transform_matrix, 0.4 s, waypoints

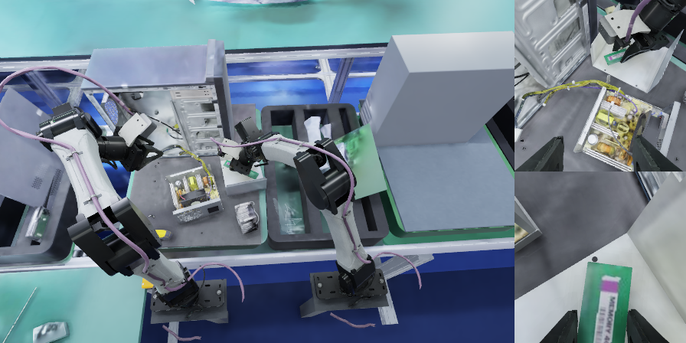R 417 91 150, 23 50 -83, 93 -37 3, 28. L 330 286 392, 43 -57 -70, -79 -62 1, 39. Camera -111 38 1001, 50 -3 -86, -6 -100 0
right matrix: 0.298 0.927 0.229 0.417 0.779 -0.375 0.502 0.091 0.551 0.029 -0.834 0.150; gripper: 0.028
left matrix: 0.438 -0.787 0.435 0.330 -0.545 -0.617 -0.567 0.286 0.714 0.011 -0.700 0.392; gripper: 0.039

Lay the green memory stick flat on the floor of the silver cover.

right matrix: 0.265 0.945 0.189 0.412 0.795 -0.325 0.512 0.089 0.546 0.015 -0.838 0.120; gripper: 0.024
left matrix: 0.438 -0.787 0.435 0.330 -0.545 -0.617 -0.567 0.286 0.715 0.012 -0.699 0.391; gripper: 0.040
